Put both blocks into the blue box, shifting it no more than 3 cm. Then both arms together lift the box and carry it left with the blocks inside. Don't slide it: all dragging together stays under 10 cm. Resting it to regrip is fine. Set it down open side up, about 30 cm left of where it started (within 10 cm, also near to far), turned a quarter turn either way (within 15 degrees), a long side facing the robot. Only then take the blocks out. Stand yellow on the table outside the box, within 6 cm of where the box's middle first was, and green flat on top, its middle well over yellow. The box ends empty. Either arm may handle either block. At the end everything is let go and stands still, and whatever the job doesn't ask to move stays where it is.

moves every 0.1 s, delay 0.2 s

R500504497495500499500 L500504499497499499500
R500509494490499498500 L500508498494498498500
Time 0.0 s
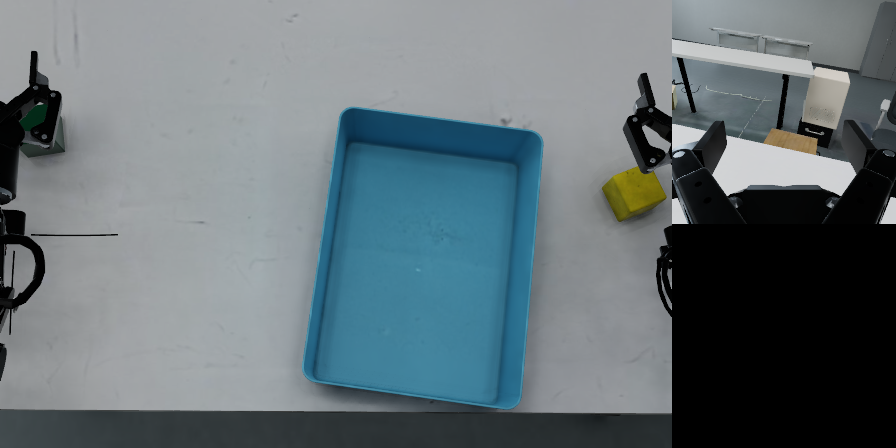C576 R591715349485502599598486515089e618683233 L408715356498501600403475498089e404684236

R500513490486498497500 L499513495490497496500
R500516487483498496500 L499516494488496495500
R500515486482498496500 L500516494487496495500
R500513488483498496500 L500516494487497495500
R499513488483498496500 L499514495487497495500
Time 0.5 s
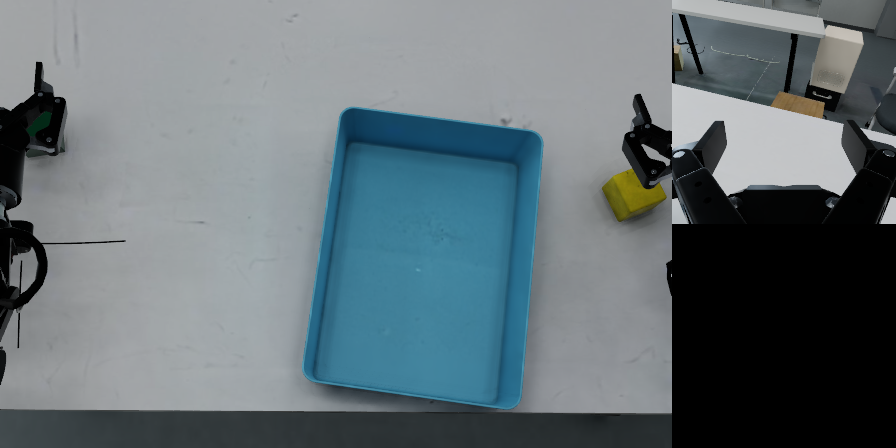C576 R591723344484530594597486521089e622676232 L408723353492520598402481496089e402682235

R499513488483498496500 L499513496487496495500
R499513489483497496500 L500513496488496495500
R500513489483498496500 L501514496488496495500
R500513489483498496500 L500514495487496496500
R498513489483498496500 L501513496487496495500
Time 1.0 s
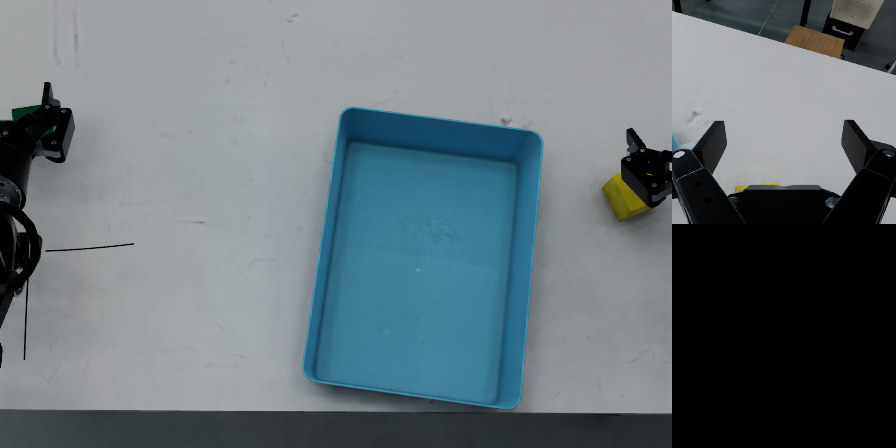C576 R591732337484560578595489528089e624669235 L407733350488545588401489493089e401680237

R500513490482498496500 L501514497487496495500
R498513489482498496500 L500514497487496495500
R499513490483498496500 L501514497488496495500
R498513491484498497500e490488523 L500513497489496495500
R499507496491499498500e493486518 L501508499493498497500
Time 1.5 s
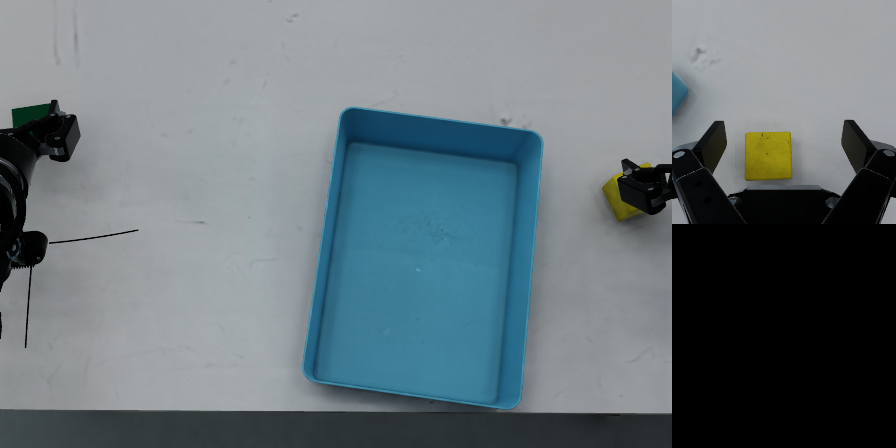C576 R591740330486584553593493535089e622665242 L407742346487567573401495487089e403679241

R500504498493499497500 L500505500494498498500
R500507495491499497500 L501508498493498497500
R500505496491499498500 L501507499494498497500
R500504497493499498500 L501506499495498498500e502491510
R501502500497499498500 L501503500497499499500e500490508
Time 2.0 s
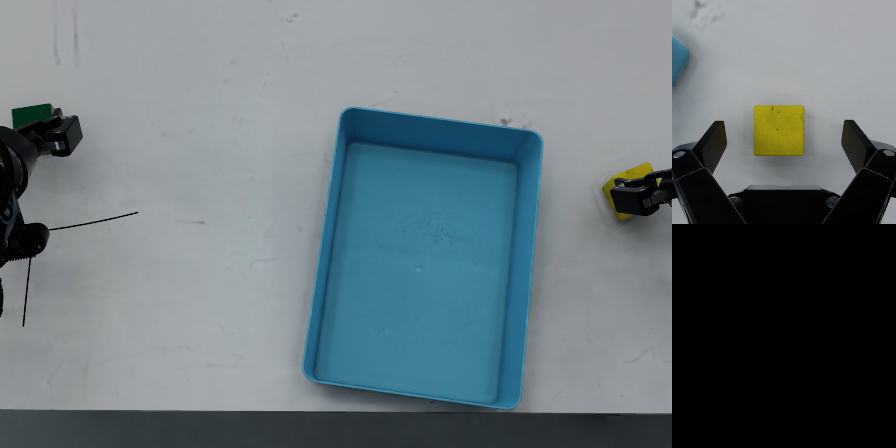C576 R590745326488593536593497538089e618659251 L407746345488577563401498484089e406678246

R499503499496499499500 L497500501498499500500
R499505497494499499500e488487514 L497503500497499499500
R499504497494499498500 L500505499496499498500
R500502499496499498500 L501503499497499499500
Le500493505
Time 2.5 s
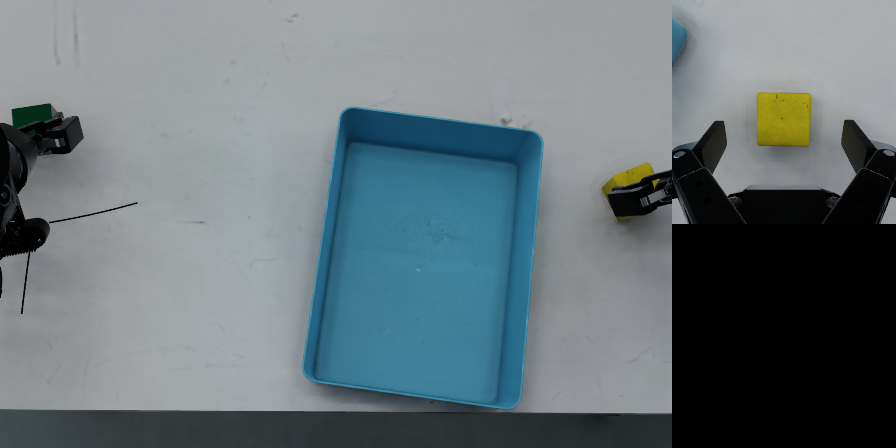C576 R591747324490596526592499539089e614654257 L407749344489581557402499482089e407676249

Le499493504
L497498502
L499499501
hold
hold
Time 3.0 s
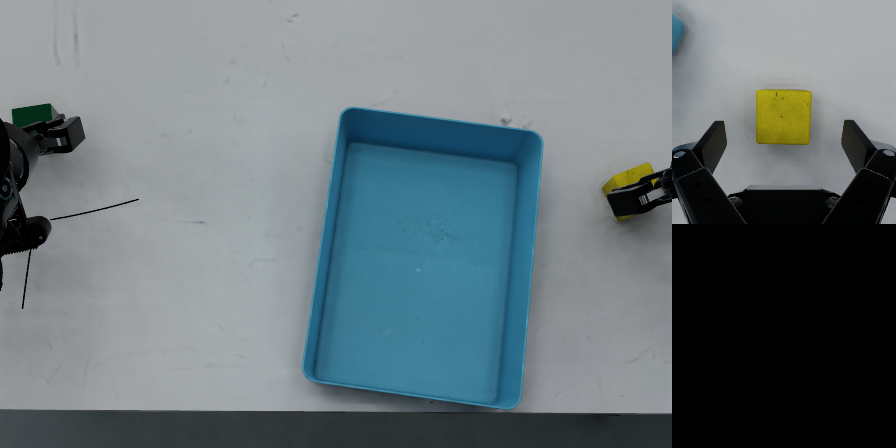C576 R591748324491596525592499539089e612653259 L407749344489582556402499481089e407674251

hold
hold
hold
hold
R500508501 L499507503
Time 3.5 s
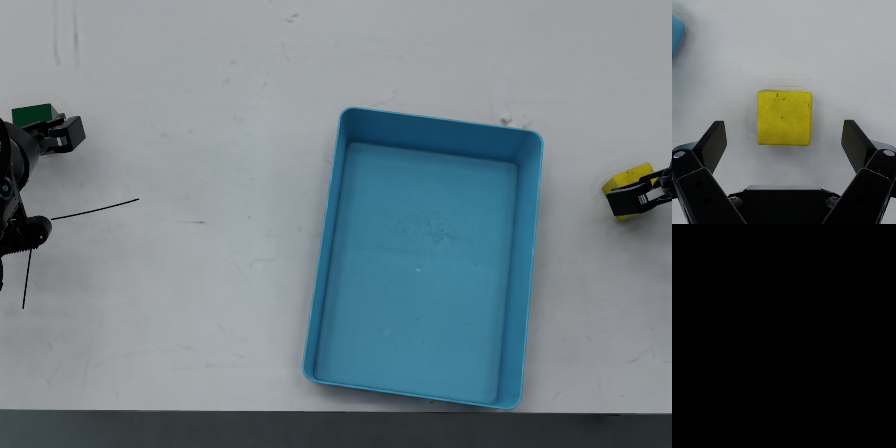C576 R591748324491596525592499539089e612653259 L407749344489582556402499481089e408675251

R499516502 L499515505
R499521501 L500518506
R499520500e488504509 L501515506
R499516500e488501509 L501512506
R501510502 L501508505
R500508502 L501507504
